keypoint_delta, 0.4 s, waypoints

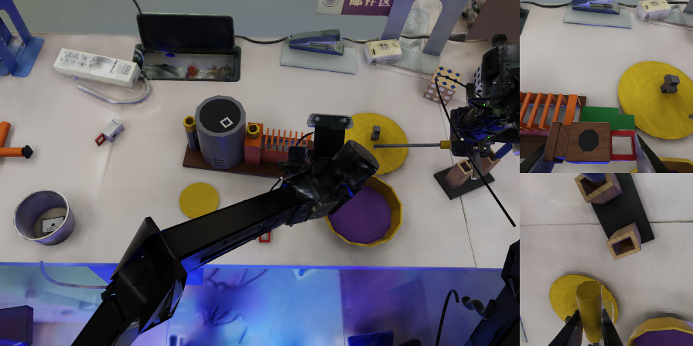R 372 706 444, 3 97 25, -5 25 -97, 15. L 131 731 439, 11 59 80, 99 -5 -10, 65. Camera 840, 1 88 47, 100 -1 0

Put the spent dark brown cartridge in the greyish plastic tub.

R500500500499504486501496514 L355462478445535479529546447
